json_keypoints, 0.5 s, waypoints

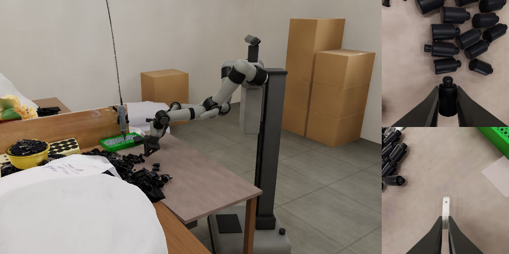R 602 -10 51, 57 32 -76, 2 -92 -38, 6. L 628 168 47, 39 -20 -90, 31 -89 33, 19. Base. Camera 474 1868 822, -5 -94 -34, -100 5 0
{"right": {"points": [534.4, -48.9, 141.9, 602.0, 2.2, 56.0, 602.5, -22.2, 45.9]}, "left": {"points": [581.0, 191.0, 155.3, 633.5, 150.2, 53.5, 621.6, 184.9, 40.9]}, "base": [0.0, 0.0, 0.000]}

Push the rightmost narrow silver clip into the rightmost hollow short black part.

{"right": {"points": [521.7, -41.3, 143.9, 572.5, 41.4, 72.4, 574.3, 24.5, 57.7]}, "left": {"points": [577.1, 170.3, 148.5, 632.4, 116.2, 56.2, 624.7, 131.0, 45.1]}, "base": [0.0, 0.0, -0.001]}
